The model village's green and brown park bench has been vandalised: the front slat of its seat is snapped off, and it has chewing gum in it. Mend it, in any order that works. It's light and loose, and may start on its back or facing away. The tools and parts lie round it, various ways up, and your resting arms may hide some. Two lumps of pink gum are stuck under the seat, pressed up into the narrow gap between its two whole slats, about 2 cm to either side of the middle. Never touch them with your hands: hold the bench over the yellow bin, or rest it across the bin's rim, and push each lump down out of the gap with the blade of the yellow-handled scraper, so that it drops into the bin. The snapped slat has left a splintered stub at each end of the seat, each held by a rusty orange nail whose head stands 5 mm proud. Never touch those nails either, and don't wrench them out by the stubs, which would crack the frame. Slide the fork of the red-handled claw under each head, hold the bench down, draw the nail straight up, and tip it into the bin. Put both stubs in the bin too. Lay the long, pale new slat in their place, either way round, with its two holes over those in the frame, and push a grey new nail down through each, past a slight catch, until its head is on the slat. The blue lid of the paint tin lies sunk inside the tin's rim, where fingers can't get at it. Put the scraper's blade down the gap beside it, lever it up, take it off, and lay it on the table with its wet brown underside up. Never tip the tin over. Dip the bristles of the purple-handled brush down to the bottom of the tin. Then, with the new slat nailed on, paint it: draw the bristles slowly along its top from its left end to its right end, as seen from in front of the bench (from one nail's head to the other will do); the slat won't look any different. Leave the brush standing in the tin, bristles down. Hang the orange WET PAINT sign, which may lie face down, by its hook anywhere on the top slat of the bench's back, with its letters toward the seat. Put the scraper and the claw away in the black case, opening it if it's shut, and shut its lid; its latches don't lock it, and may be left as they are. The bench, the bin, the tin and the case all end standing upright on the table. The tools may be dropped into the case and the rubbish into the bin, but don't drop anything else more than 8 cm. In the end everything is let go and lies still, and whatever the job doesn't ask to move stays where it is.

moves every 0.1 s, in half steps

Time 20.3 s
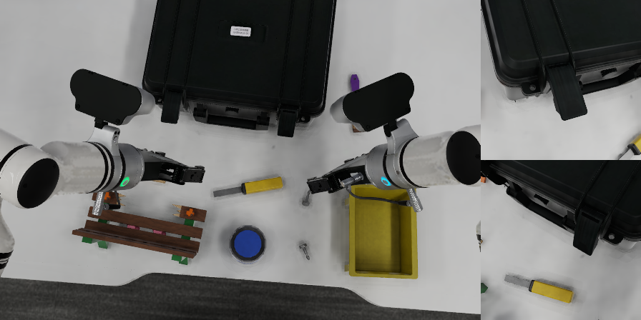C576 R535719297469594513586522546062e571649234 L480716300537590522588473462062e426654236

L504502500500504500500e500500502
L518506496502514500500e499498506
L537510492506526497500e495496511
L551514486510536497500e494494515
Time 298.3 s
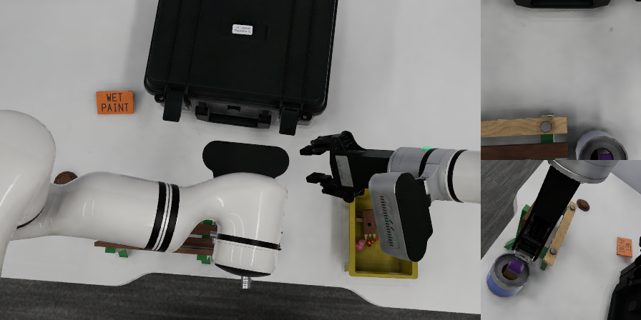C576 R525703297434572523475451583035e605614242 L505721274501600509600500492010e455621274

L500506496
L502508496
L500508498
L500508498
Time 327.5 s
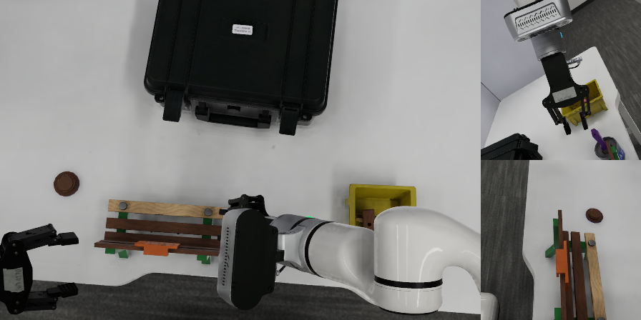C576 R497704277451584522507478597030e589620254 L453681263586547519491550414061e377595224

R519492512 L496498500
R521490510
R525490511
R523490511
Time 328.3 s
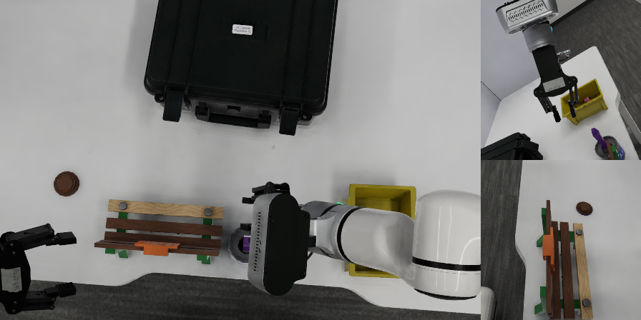C576 R505701280451584523507478597030e595613253 L453681263586547519492550414061e377594224

R515494506
R513496507
R511496507
R511496507
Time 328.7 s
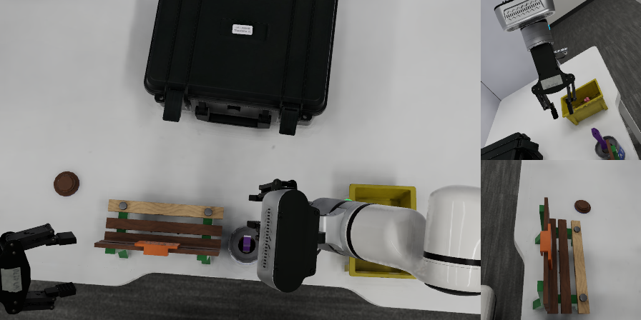C576 R506700281451584522507478597030e596611253 L453681263586547519492550414061e377594224

R511496507
R509496505
R509496505
R507496505
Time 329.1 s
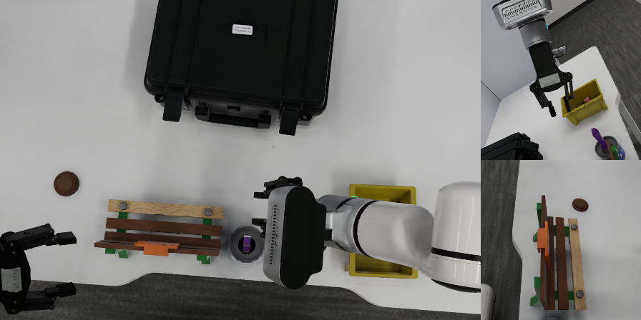C576 R508700281451584522507478597030e597610253 L453681263586547519492550414061e377594224

R506498503
R506498503e505502493
R509498505
R507498505
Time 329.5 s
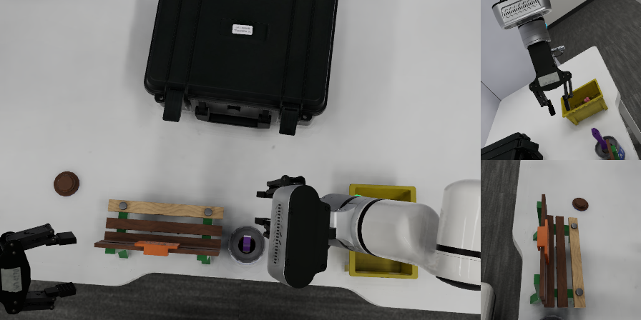C576 R509699282451584522507478597030e598610252 L453681263586547519492550414061e377594224

R507496505
R507496505
R507496505
R506496503
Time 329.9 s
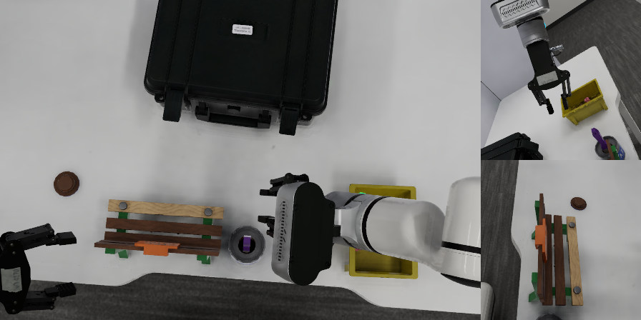C576 R510699282451584522507478597030e599609252 L453681263586547519492550414061e377594224

R506498503
R506498503
R504498504
R504498504
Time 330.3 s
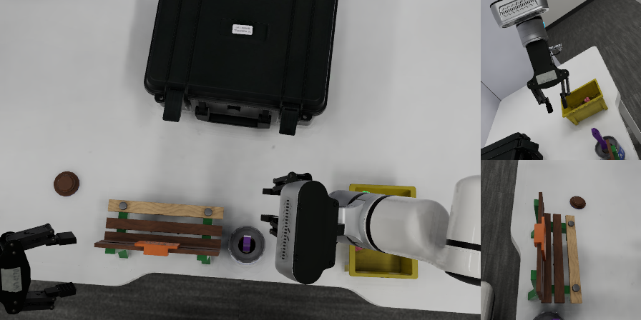C576 R511699282451584522507478597030e599608252 L453681263586547519492550414061e377594224

hold
hold
hold
hold
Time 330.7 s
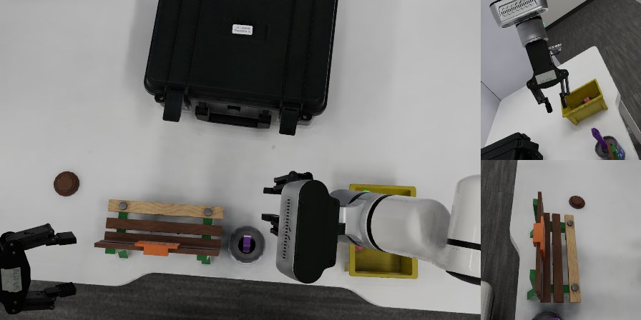C576 R511699283451584523507478597030e599608251 L453681263586547519492550414061e377594224

hold
hold
hold
hold
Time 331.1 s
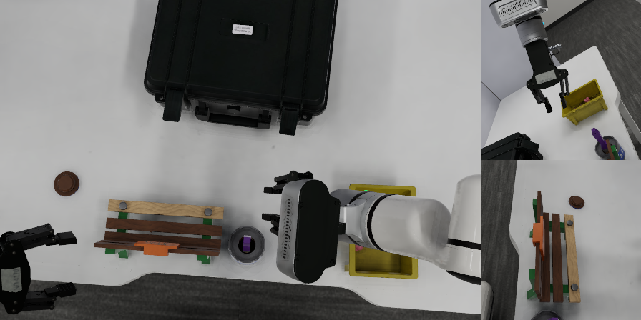C576 R511699283451584523507478597030e599608251 L453681263586547519492550414061e377594224

hold
hold
hold
hold
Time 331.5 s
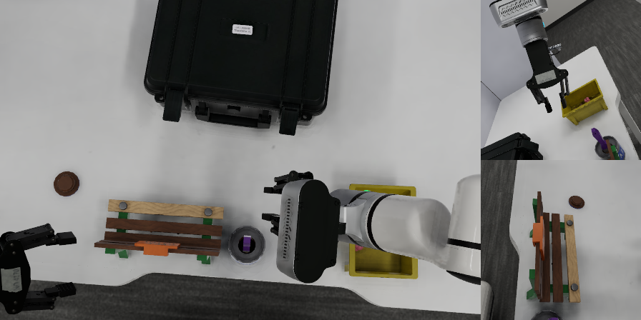C576 R511699283451584523507478597030e599608251 L453681263586547519492550414061e377594224

done
